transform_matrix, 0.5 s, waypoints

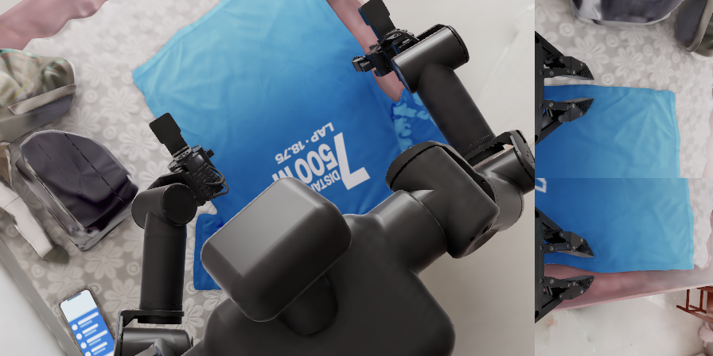R 338 -470 38, 37 -3 -93, -5 -100 1, 37. L 390 3 38, 37 -2 -93, -4 -100 0, 36. Camera 54 25 1505, 13 -10 -99, -60 -80 0
right matrix: 0.926 -0.054 0.375 0.338 -0.046 -0.998 -0.029 -0.470 0.376 0.010 -0.927 0.038; gripper: 0.037
left matrix: 0.927 -0.045 0.373 0.390 -0.040 -0.999 -0.019 0.003 0.374 0.003 -0.927 0.038; gripper: 0.036

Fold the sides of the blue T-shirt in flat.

right matrix: 0.925 -0.052 0.376 0.338 -0.046 -0.999 -0.024 -0.470 0.377 0.005 -0.926 0.026; gripper: 0.036
left matrix: 0.927 -0.045 0.373 0.391 -0.039 -0.999 -0.024 0.002 0.374 0.008 -0.927 0.026
